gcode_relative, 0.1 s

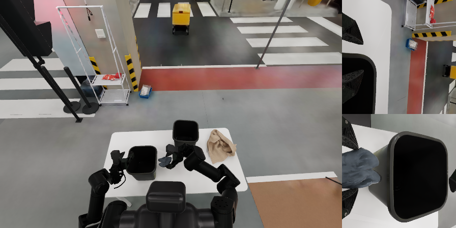R 390 22 225, 2 61 -79, 100 -2 1, 69. L 452 305 261, 84 -3 -54, 1 -100 8, 48. Camera -51 -27 1299, 64 0 -77, -1 -100 -2

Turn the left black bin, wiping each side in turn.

T1 G91 G1 X0.0 Y0.0 Z0.0 A0.0 B0.0 C0.0 S29.0
T2 G91 G1 X-0.7 Y-0.7 Z-2.0 A-0.1 B0.1 C0.0 S49.4
